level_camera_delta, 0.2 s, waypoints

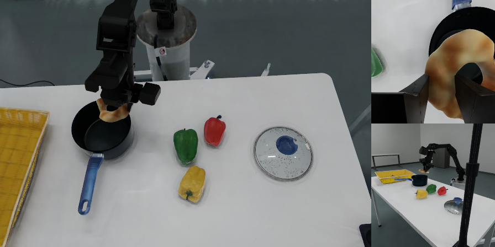R -175 746 445, -10 95 -31, -97 -2 25, 22. Camera 896, -1 88 47, 100 1 0

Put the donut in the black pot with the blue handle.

R460509491499505500478
